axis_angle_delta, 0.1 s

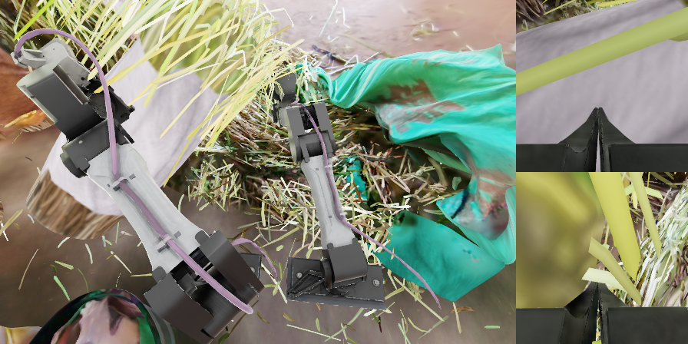R 541 189 199, 23 95 21, 56 5 -83, 0. L 278 354 410, 86 39 -34, 49 -82 28, 0. Camera -85 2 842, 45 8 -89, 10 -99 -4

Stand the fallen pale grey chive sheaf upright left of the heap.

right position: -0.9 1.0 3.0; rotation: 0.16 -0.69 0.71 2.3
left position: -1.8 0.3 -3.0; rotation: -0.84 0.53 0.13 7.9
